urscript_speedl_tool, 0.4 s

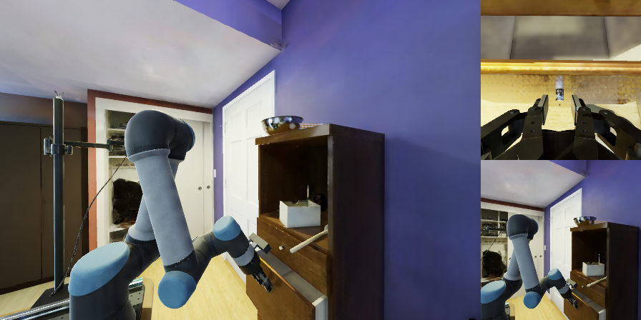R 87 453 553, 47 84 27, 50 0 -87, 30. Camera 497, 0 0 100, 100 0 0

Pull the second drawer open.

speedl(in_tool([0.116, 0.000, -0.055, 0.00, 0.00, 0.00]), a=5)
rq_move(164)
